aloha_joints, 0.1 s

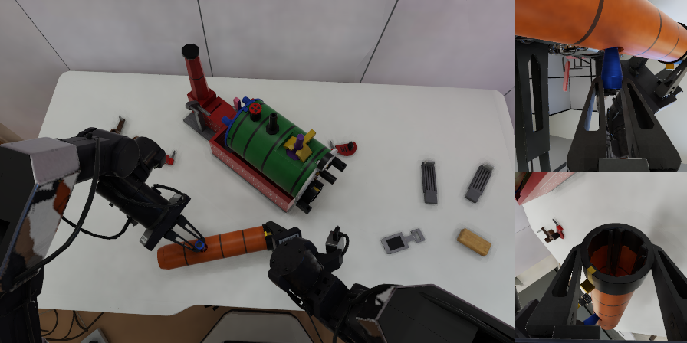R joints 54 125 -36 -45 -15 118, 283 -15 73, 62 40 -67, -67 -18 -72, 54. L joints -15 132 -78 55 -51 -64, 259 127 121, -40 -69 -60, 85 -52 2, 16. Camera 146 11 729, 39 1 -92, 4 -100 0
[-0.257, 2.304, -1.358, 0.963, -0.889, -1.117, 0.16, 0.945, 2.181, -0.626, -0.777, -0.256, 2.052, 0.55]

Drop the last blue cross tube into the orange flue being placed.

[-0.256, 2.318, -1.340, 0.933, -0.890, -1.118, 0.00, 0.945, 2.181, -0.626, -0.777, -0.256, 2.052, 0.13]
